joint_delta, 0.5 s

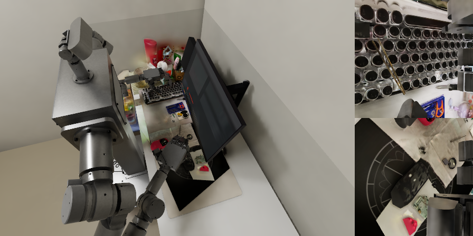R joints -130 58 -129 145 127 5 43, 267 -184 139, 7 28 -96, -96 -23 -14, 60, tips -61 -57 143, -75 -126 141, -50 -143 139, -6 -90 63. L joints -35 -105 -103 125 -136 -32 -48, 327 316 104, 15 -36 -92, 92 39 0, 53, tips -57 79 131, -66 139 126, -43 164 129, -11 105 32. Camera 181 -537 973, 16 55 -82, 96 -28 0

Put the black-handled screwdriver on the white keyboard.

R500500500500500500500502t500500500i500500500m500500500r500500501 L491544512512505535484503i500500500m500500500
